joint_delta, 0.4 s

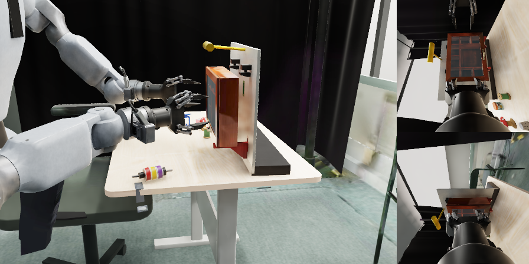R joints -51 80 -28 95 103 31 -2, 512 161 185, 90 44 0, 0 0 -100, 70. L joints 61 -13 15 -86 24 -9 -47, 525 405 182, 92 -38 -1, -1 0 -100, 69. Camera 350 -734 406, 15 94 -30, 99 -15 0

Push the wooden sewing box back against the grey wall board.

R504501502495503497498501 L492492497507502496506501
